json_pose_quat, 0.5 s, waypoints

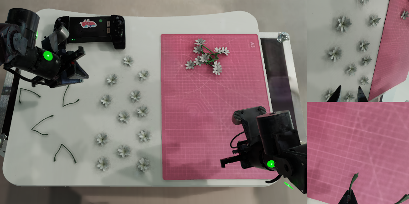R 226 -231 74, 36 16 -92, 23 -97 -8, 1. L 399 155 129, 12 -60 -79, 11 -79 61, 17. Camera 0 -4 845, 42 -2 -91, -2 -100 1
{"right": {"position": [0.226, -0.231, 0.074], "rotation": [0.061, -0.974, -0.105, -0.191], "gripper": 0.001}, "left": {"position": [0.399, 0.155, 0.129], "rotation": [0.318, 0.945, 0.069, 0.039], "gripper": 0.017}}

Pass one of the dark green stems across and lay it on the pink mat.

{"right": {"position": [0.220, -0.242, 0.024], "rotation": [0.030, -0.975, -0.112, -0.191], "gripper": 0.000}, "left": {"position": [0.411, 0.218, 0.075], "rotation": [0.074, 0.979, -0.119, 0.147], "gripper": 0.018}}
